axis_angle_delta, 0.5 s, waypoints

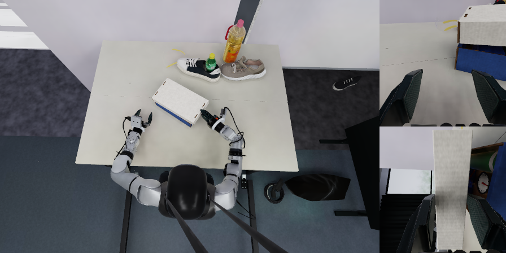R 396 -51 118, 66 74 -9, 1 -13 -99, 35. L 401 248 60, 97 -21 -12, -21 -98 1, 60. Camera 14 4 1000, 33 0 -95, 6 -100 2

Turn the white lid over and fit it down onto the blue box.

right position: 0.7 0.8 -0.2; rotation: 0.49 0.85 -0.18 4.7; gripper: 0.0
left position: 0.0 0.0 0.0; rotation: -0.16 -0.69 0.71 0.2; gripper: 6.0
